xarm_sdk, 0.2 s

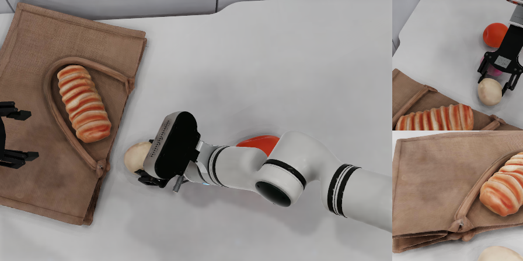R 399 80 35, 30 56 -77, 89 -46 1, 50. L 411 256 174, 12 -63 -77, -98 -19 0, 59. Camera 159 19 932, 30 -2 -95, -7 -100 0
right.set_servo_cartesian([399.2, 80.1, 34.7, 179.4, -39.4, 62.7])
right.set_gripper_position(710)
left.set_servo_cartesian([410.8, 256.0, 174.3, 179.7, -39.8, -79.0])
left.set_gripper_position(842)

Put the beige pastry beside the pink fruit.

right.set_servo_cartesian([398.3, 80.0, 34.8, 179.4, -39.4, 62.8])
right.set_gripper_position(850)
left.set_servo_cartesian([410.8, 256.0, 174.2, 179.7, -39.8, -78.9])
left.set_gripper_position(850)
